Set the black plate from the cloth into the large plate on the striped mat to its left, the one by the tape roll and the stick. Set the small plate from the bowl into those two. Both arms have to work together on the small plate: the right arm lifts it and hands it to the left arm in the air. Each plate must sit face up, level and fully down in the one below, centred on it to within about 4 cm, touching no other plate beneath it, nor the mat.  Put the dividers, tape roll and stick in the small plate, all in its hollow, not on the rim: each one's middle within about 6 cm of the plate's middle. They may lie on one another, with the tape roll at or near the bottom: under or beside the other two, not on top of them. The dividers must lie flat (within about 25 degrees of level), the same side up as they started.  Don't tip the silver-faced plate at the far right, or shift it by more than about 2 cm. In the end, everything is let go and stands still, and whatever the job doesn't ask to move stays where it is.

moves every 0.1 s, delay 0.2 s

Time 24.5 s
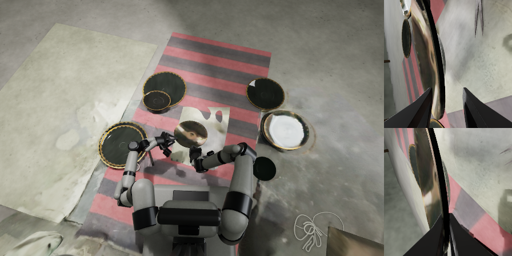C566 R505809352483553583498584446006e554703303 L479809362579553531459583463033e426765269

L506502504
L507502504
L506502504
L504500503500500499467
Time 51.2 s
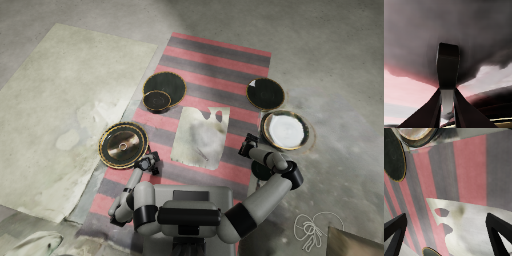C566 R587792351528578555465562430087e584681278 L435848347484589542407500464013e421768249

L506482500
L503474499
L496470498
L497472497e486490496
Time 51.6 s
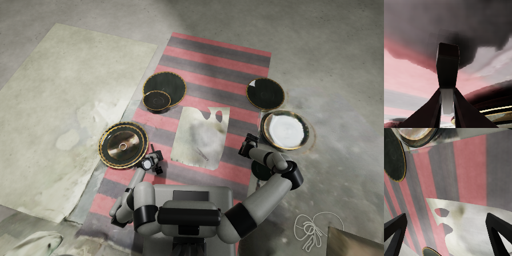C566 R587792351528578555465562430087e584681278 L441843348485589543407502464013e422769248

L499477497e487490498
L498488497
L497495499
L499500497
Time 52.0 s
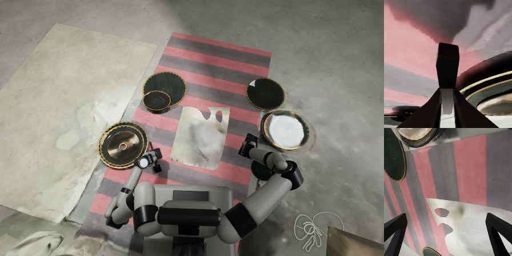C566 R587792351528578555465562430087e584681278 L440833347485589543407501464013e418766247

L499500497
L499500498
hold
hold
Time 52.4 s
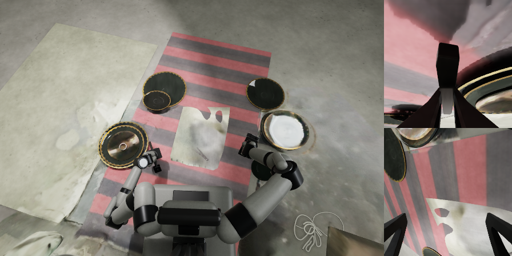C566 R587792351528578555465562430087e584681278 L440833347484589543407501464013e417766247

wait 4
L489499504500498500490
L478498508500496500490
L469498512500495500490
L466499513500494500490
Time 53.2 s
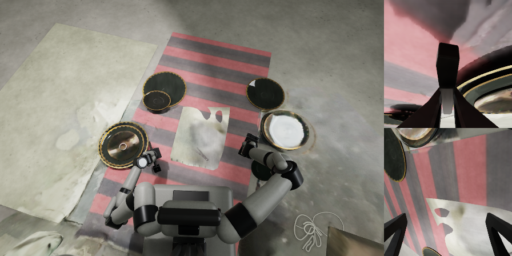C566 R587792351528578555465562430087e584681278 L438832348483589542407501462013e417765247

L469498513500494500490
L469497514500494499490
L468497515501495499490
L465497516501494499490
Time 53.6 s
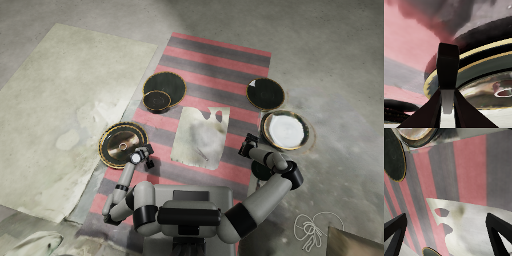C566 R587792351528578555465562430087e584681278 L424831353479589540411499455013e415763251

L479498510500496499490
L479498510500496499490
L475499512500495499490
L467499515501493500490
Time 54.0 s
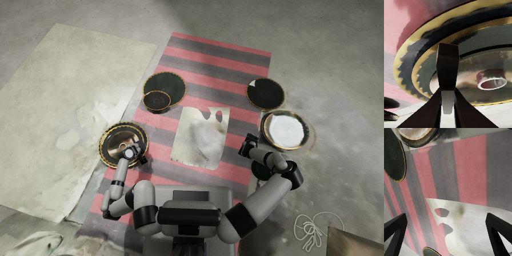C566 R587792351528578555465562430087e584681278 L412830357476589538414499448012e414761256

L481498511501496499490
L480499512501496499490e498492514
L477503512501496499490
L476503512501496500490
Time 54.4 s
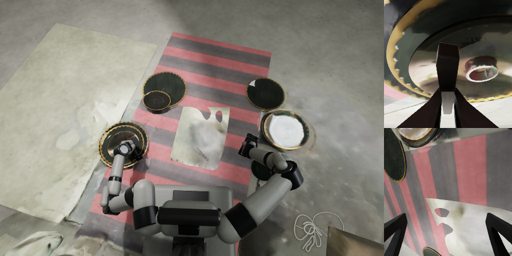C566 R587792351528578555465562430087e584681278 L402830362474589537418499442012e414759261

L487500509
L498508506
L501515503
L501518501500499500490
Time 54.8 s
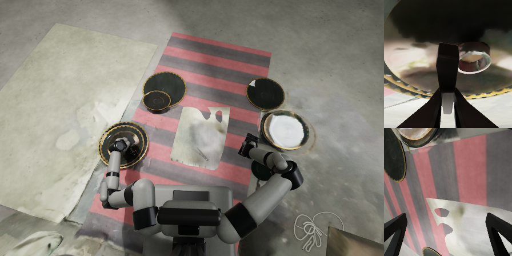C566 R587792351528578555465562430087e584681278 L394830365472589536421500439012e414756266

L501514502
L502507503
L502505503
L501507502
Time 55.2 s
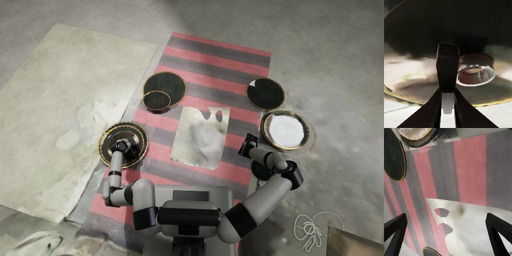C566 R587792351528578555465562430087e584681278 L393835365472589535421499438012e416757269

L502509501
L503509501
L503508502
L503506502
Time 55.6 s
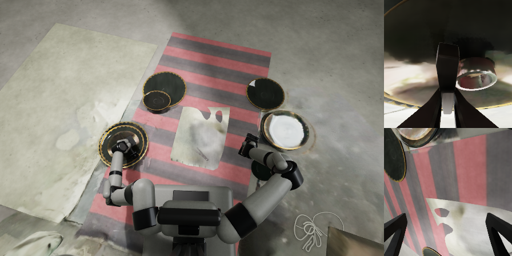C566 R587792351528578555465562430087e584681278 L393837365471589535422499438012e416757270

L502504502
L502503502
L502502502
L502502501
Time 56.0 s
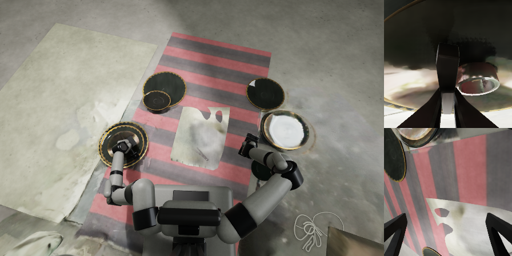C566 R587792351528578555465562430087e584681278 L393839365472589535422499438012e417757270

L503502501
L502502500
L501502500
hold
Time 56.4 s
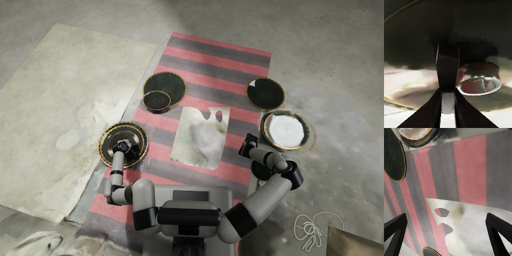C566 R587792351528578555465562430087e584681278 L394839366472589536421500438012e417757271

hold
hold
hold
hold
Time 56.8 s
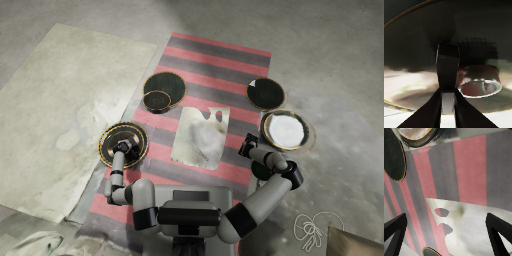C566 R587792351528578555465562430087e584681278 L394839365472589536421500438012e417757271

L501499501500500499514
L501499501500500500512
L500500500500500500510
hold
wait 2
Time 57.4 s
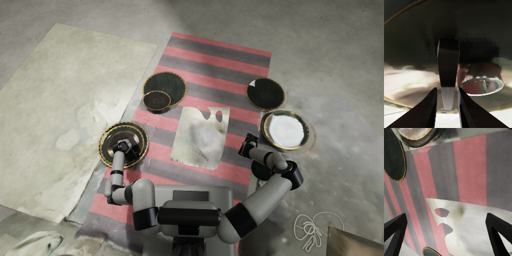C566 R587792351528578555465562430087e584681278 L394839366472589536421500438022e417757271

L500494499
L500487499
L500483499
L495482498
L502477493
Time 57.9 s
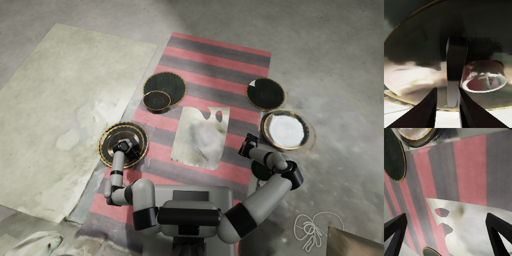C566 R587792351528578555465562430087e584681278 L395836366473589537421501439022e417757269

L509472490498500499500
L520481490496500498500
L528494491494499497500
L534500492494499495500
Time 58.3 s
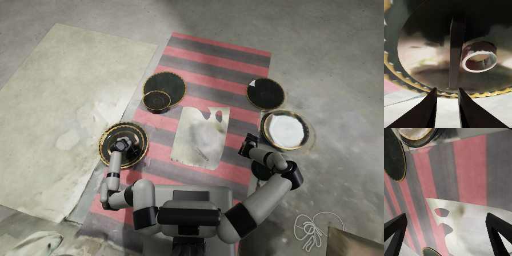C566 R587792351528578555465562430087e584681278 L398826365473590536422501438022e414757265

L538501494495500495500
L539501495495500495500
L541503495494500494500
L526502497496500496500e503501502
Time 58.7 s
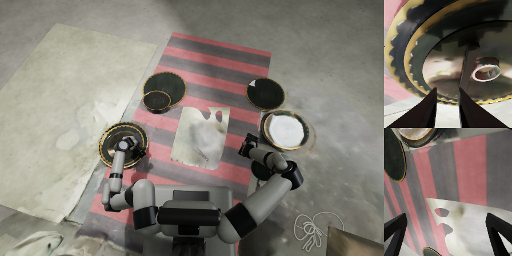C566 R587792351528578555465562430087e584681278 L410825362477593528423500437022e415759264

L525500498497500497500e502501502
L529497498496499497500
L536497499496499495500
L527498500497499496500
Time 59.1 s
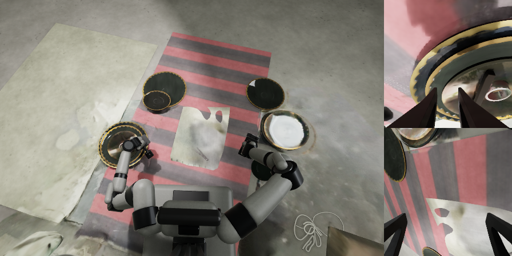C566 R587792351528578555465562430087e584681278 L422827359483596521423500437022e418761264

L526499499497499497500
L531498498496499496500
L542498498495500494500
L526498500497499496500e501497506
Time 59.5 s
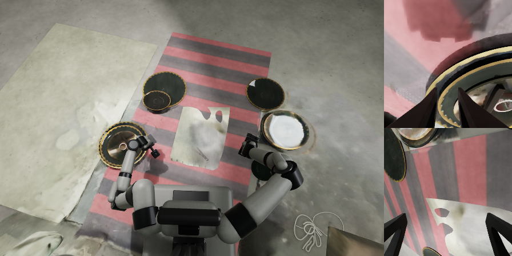C566 R587792351528578555465562430087e584681278 L433828358487598515424500435022e421763266

L524497500497499496500e499495507
L526498498496499497500
L534499497495499496500
L526500498497500496500
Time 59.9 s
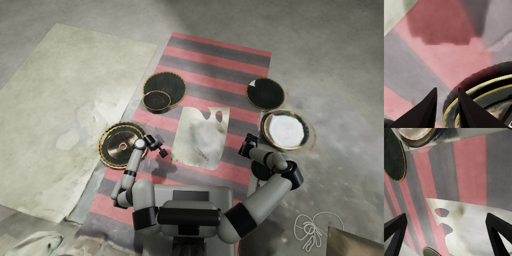C566 R587792351528578555465562430087e584681278 L446827357493599510424501435022e423763268

L526499498497499496500e499493509
L530499497495498496500e499491512
L534499497494500496500
L518499500497499497500
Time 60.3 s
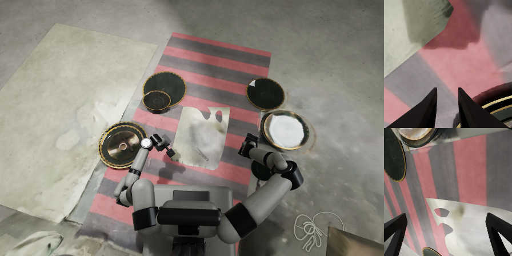C566 R587792351528578555465562430087e584681278 L459828355499600505425502434022e426764271

L523499499497499497500
L532500496495499496500e504493513
L541501494494499494500e505491517
L521497501497499497500
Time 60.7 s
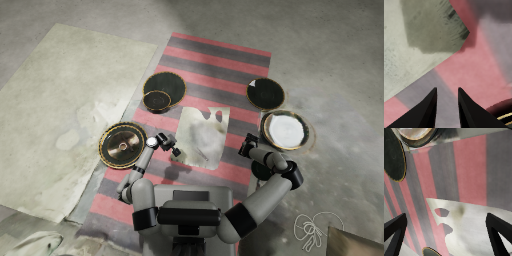C566 R587792351528578555465562430087e584681278 L469828354503600499425501433022e428763274

L518497503497498497500
L530500498495499496500
L539500495494499494500e511493516
L526500496496500496500e502488515
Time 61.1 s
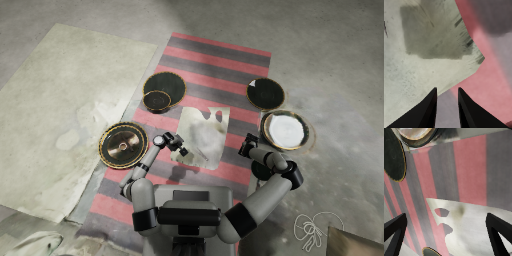C566 R587792351528578555465562430087e584681278 L481828353508599493426502433022e431761279

L521497502498499497521
L526498503496497496521
L539499498494499494512
L527499496496500496500e509491514
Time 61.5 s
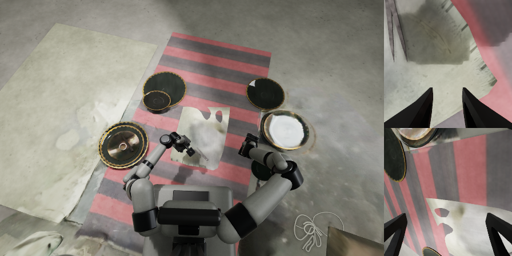C566 R587792351528578555465562430087e584681278 L492828351514598487427501432037e435759284

L525499496496499497500e507489514
L526498501496498497500
L533500500495498495500
L528497499497500495500
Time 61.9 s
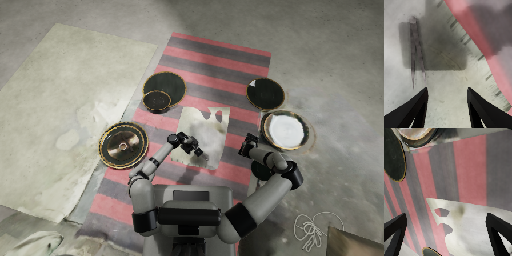C566 R587792351528578555465562430087e584681278 L505829349519596481427501432043e441758288

L524501498497500496500e513493511
L523506497496499497500e515491513
L523506498496499497500
L523502500497499496500
